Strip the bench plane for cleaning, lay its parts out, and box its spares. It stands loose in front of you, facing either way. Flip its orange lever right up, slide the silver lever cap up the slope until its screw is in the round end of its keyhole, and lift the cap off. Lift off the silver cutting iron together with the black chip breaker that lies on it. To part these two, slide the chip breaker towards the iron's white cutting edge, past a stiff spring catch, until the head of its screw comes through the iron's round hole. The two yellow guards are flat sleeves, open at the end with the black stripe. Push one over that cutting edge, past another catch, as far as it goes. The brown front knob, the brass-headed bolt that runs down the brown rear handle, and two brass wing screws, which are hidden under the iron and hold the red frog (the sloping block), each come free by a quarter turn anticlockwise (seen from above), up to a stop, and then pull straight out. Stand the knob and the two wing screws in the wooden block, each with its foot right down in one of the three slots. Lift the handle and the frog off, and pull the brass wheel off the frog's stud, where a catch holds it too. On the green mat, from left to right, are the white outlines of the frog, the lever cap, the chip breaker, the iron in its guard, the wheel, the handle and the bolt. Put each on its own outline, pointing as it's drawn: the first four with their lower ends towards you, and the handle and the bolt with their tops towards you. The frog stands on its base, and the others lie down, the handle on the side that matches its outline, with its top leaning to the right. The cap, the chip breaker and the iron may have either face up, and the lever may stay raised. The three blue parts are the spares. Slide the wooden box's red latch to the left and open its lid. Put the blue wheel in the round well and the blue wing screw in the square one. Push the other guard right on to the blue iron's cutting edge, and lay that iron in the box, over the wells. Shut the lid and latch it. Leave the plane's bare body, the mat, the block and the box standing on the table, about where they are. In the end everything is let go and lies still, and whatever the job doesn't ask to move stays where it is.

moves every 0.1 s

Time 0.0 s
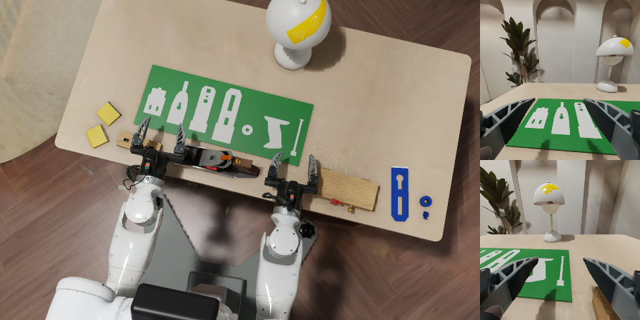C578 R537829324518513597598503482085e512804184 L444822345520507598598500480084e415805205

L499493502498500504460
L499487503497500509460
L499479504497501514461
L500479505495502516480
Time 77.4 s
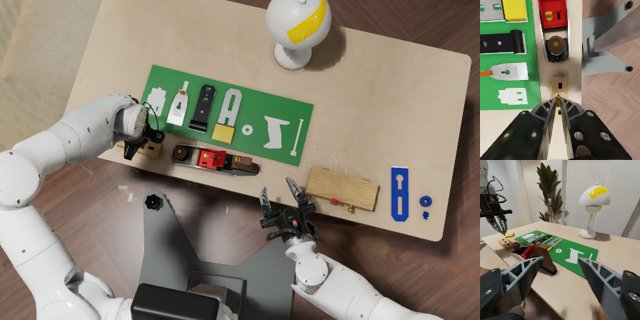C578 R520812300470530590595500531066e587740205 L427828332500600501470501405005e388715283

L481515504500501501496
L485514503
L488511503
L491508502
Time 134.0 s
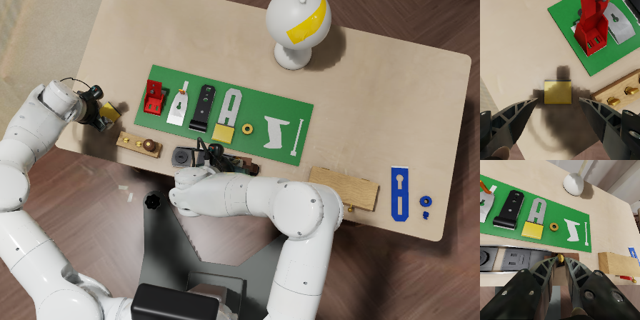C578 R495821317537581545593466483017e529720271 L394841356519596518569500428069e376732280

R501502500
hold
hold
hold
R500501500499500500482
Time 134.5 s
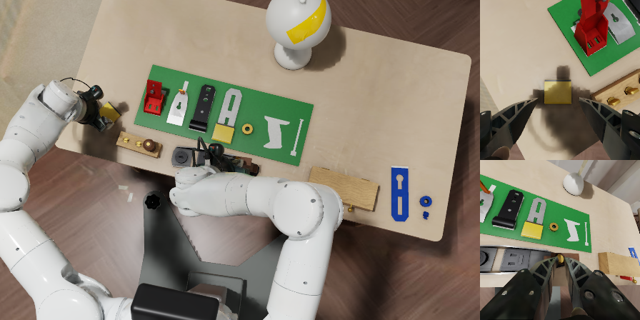C578 R495821317538581545593466483012e529720272 L394841356519596518569500428069e376732280

R500501500499500500482
R500501500500500500494
hold
hold
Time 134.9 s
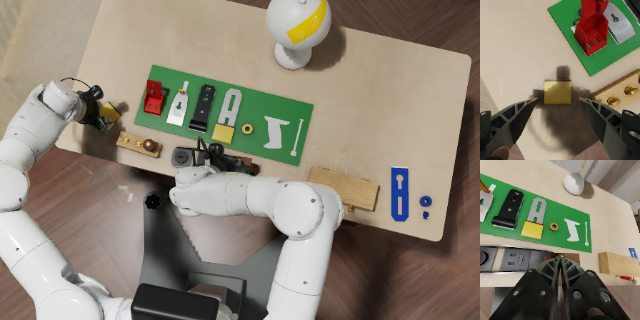C578 R495821318537581545593466483005e530720271 L394841356519596518569500428069e376732280

hold
R500500500497492500496
R500500500494485501496
R501500499494482501496
R500500499494482501496
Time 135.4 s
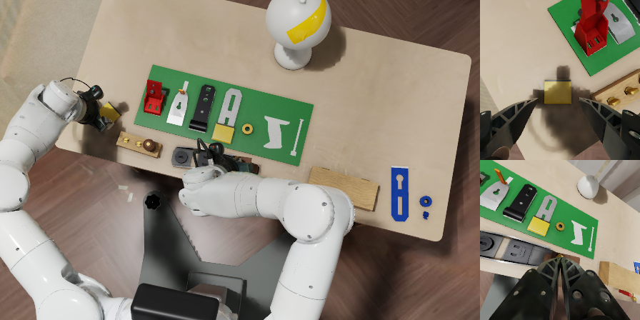C578 R494821318527585546594467506005e535717269 L394841356519596518569500428069e376732280

R500500499493482501496
R501500499493482501496
R501500499493482502496e520496491
R501500499493482502496e520498492
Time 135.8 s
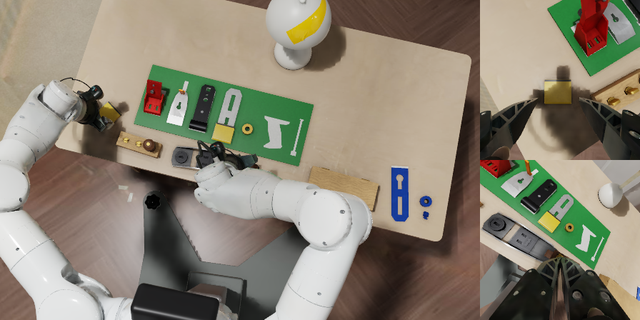C578 R494821318513590542589470535005e541714266 L394841356519596518569500428069e376732280

R500500499494483501496
R500500499494483501496
R501500499493482501496
R501500500493482501495
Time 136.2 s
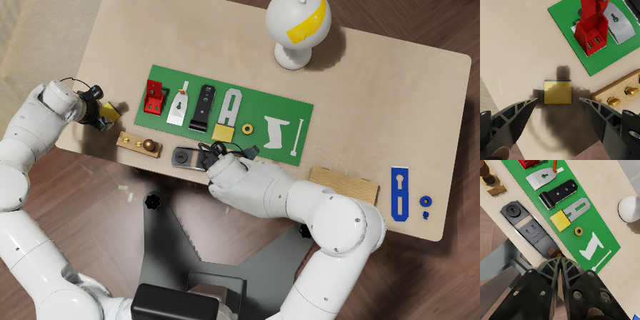C578 R494821318501593536576476560005e547712263 L394841356519596518569500428069e376732280

R501500500493483501495
R501500500494483501495e509502496
R501500500494483501495e506501497
R500500500493483502495
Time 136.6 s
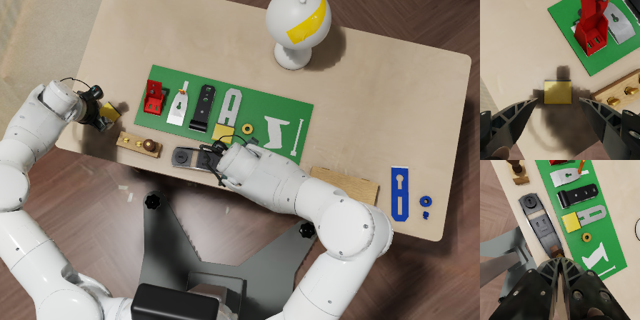C578 R494821317492596526557484580005e549712262 L394841356519596518569500428069e376732280

R501500500493483501495
R502500500493483501495
R501500500494482501495
R502500501494483501495
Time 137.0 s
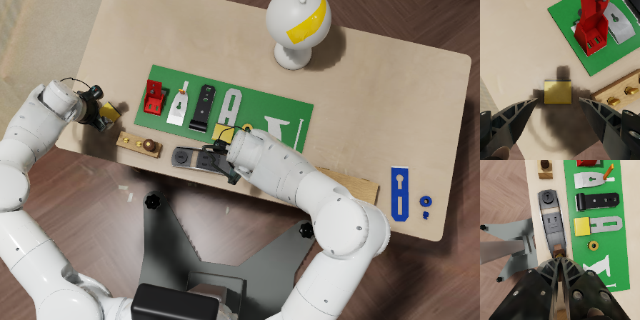C578 R494821317484598513534493594005e547711262 L394841356519596518569500428069e376732280

R501500501493483500495
R501500501493483500495
R501499502497490500495
R501497502
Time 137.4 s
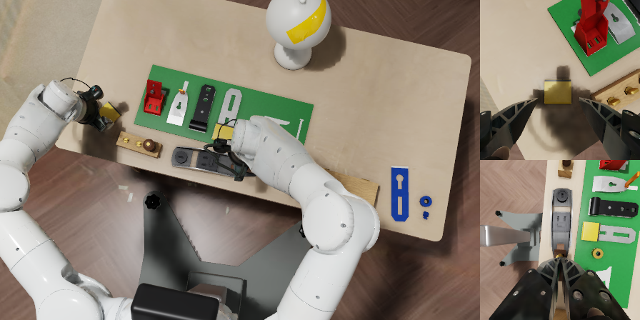C578 R494821317482598502516501599005e543710264 L394841356519596518569500428069e376732280

R499494502
R497491502
R495485502
R492480502
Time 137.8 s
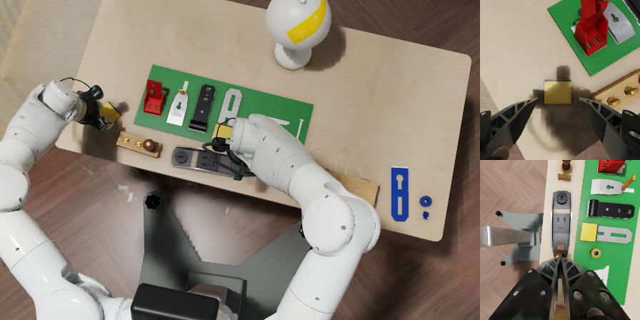C578 R493818317483598502516500599005e542708263 L394841356519596518569500428069e376732280

R489472503
R487467503
R486464504e500488494
R486463504e500489494
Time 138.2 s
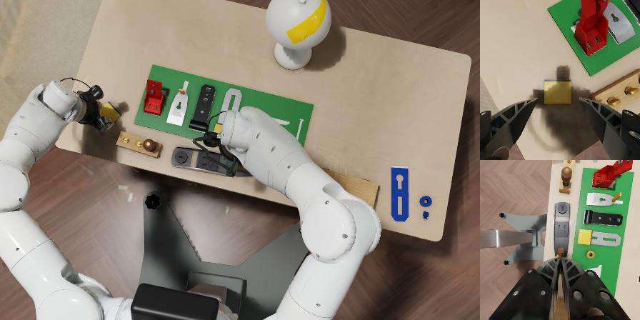C578 R489806317483599502516501599005e541703261 L394841356519596518569500428069e376732280

R486462505
R486461506
R491476504
R496490503
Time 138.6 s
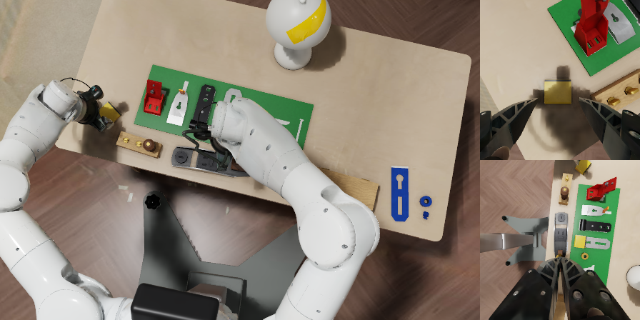C578 R485795319483598503516500599005e539699259 L394841356519596518569500428069e376732280

hold
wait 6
R511498504501496499495
R522496508502492499495
R532502512504491498495
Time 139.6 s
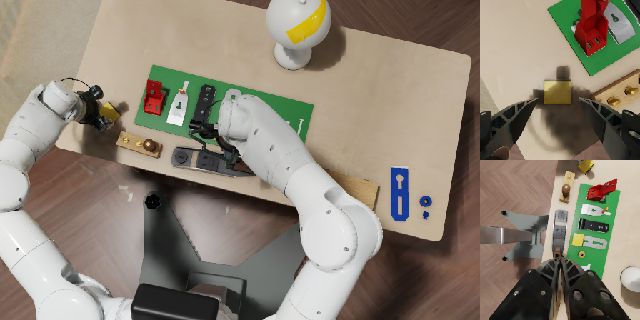C578 R490793321483599504507498600005e541698259 L394841356519596518569500428069e376732280

R535509512504490497495
R533512509503490497495
R533513510503489497495
R533515510503487497495
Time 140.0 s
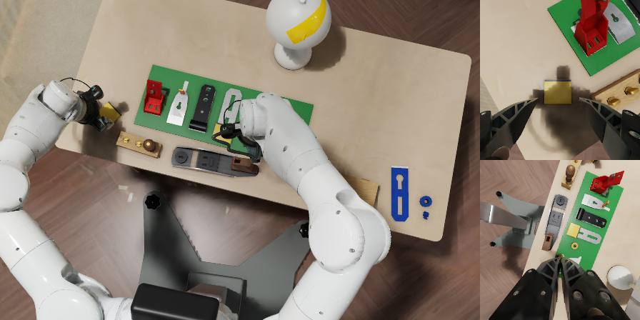C578 R503797326486599507490492599005e544700258 L394841356519596518569500428069e376732280

R527513508502491497496e512511501
R527514507503490497496e512511501
R527515509504485497496
R520511505502491498496
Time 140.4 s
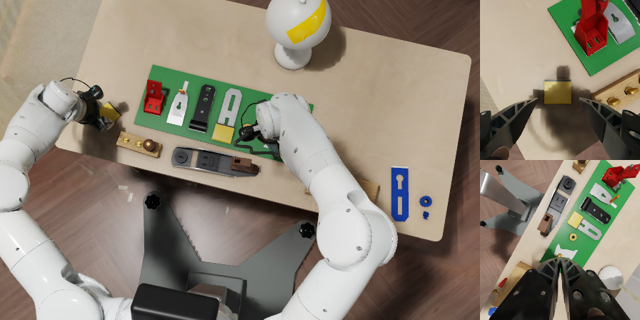C578 R514802329490599509472488595005e548703258 L394841356519596518569500428069e376732280

R518511505502491497496
R522513508503485496496
R526516507503484495496
R525516507504485495496
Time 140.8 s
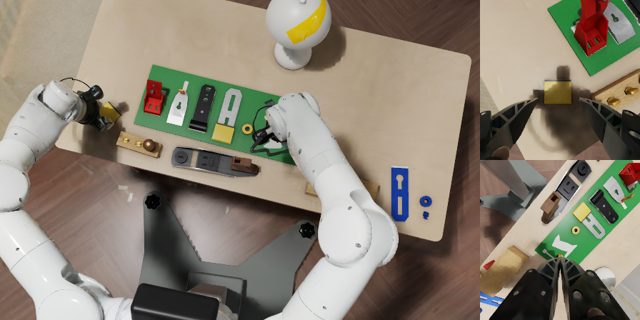C578 R522807332493599512452486587004e549705259 L394841356519596518569500428069e376732280

R522515506503484495496
R521515505503484495496
R519515505503484495496e507510501
R518515504502484495496e507510501
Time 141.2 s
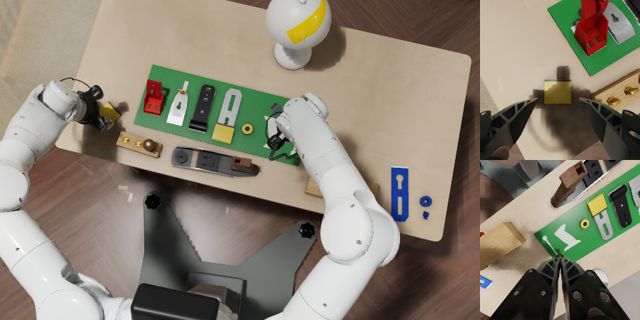C578 R530812335498599516431487571004e550708259 L394841356519596518569500428069e376732280

R515514504502484495496
R515513504503483494496
R513514503502483494496
R512515501501484494496
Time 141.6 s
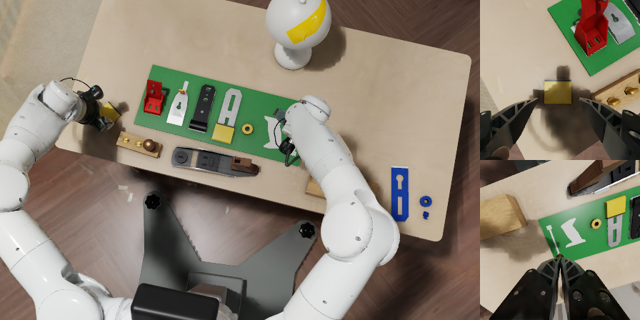C578 R536817337502598520415491551004e550710260 L394841356519596518569500428069e376732280

R511515502501484494496
R510515501501484494496
R507515500501485494496
R505514499501486495496
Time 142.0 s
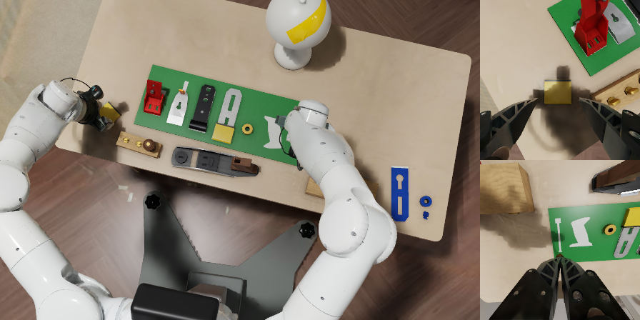C578 R540822339506597524405498530004e550712261 L394841356519596518569500428069e376732280

R501515498500492497496e503509502
R500515497
R498512495
R498508493
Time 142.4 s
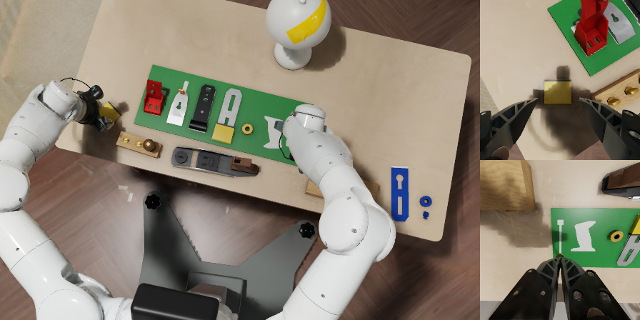C578 R540826338507597524404500526005e551715262 L394841356519596518569500428069e376732280

R496511487
R496516483
R497519481
R497521480
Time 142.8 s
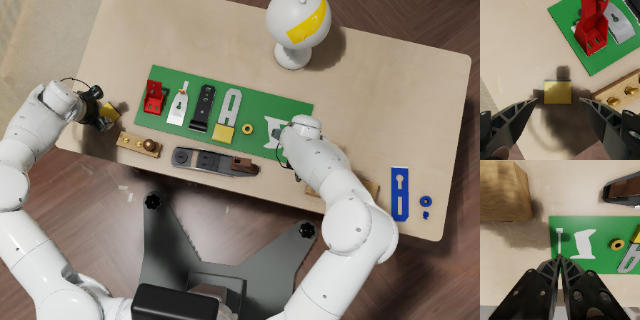C578 R538831333507597525404500526005e552716261 L394841356519596518569500428069e376732280

R497523481
R497524484
R498516489
R499515491
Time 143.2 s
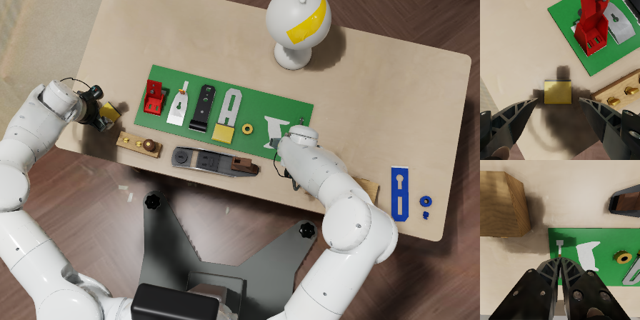C578 R537838329507597525404500526005e552718262 L394841356519596518569500428069e376732280

R499515493
R499517491
R499511494
R499509495
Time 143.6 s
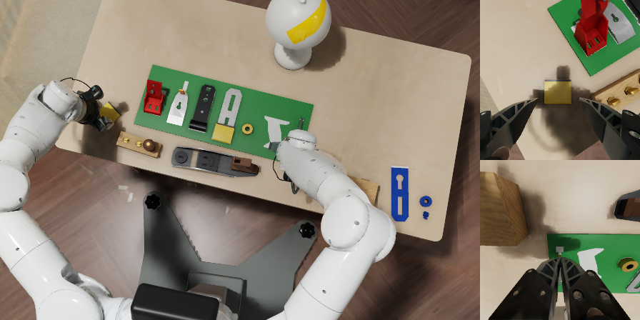C578 R537842327507597524404500526005e552721262 L394841356519596518569500428069e376732280

R499509496
R500510496e503509500
R500510496e503509500
R499510497
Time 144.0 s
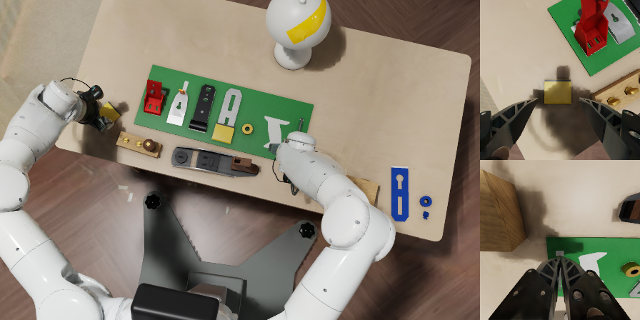C578 R537845327507597524403500526005e553723263 L394841356519596518569500428069e376732280

R499509497
R500506497
R500504497
R499503498
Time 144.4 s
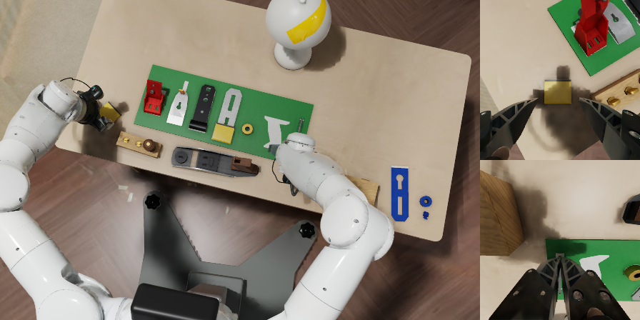C578 R537846327507597524403500526005e553724263 L394841356519596518569500428069e376732280

R499502498
R500502498
R500502498
R499502498
R500501498
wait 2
R500501499500500500514
R500501499500500500512
R500500500500500500509
hold
